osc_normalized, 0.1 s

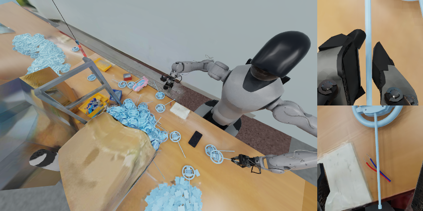R 259 -525 171, 70 22 -68, -15 -88 -44, 73. L 297 293 108, 42 -57 -70, -81 -59 0, 5. Camera 810 -7 1143, -33 -39 -86, -76 65 0

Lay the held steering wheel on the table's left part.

[-0.024, -0.067, -0.006, 0.034, 0.003, -0.092, -0.13, -0.016, 0.084, -0.029, -0.001, 0.003, 0.054, 1.00]
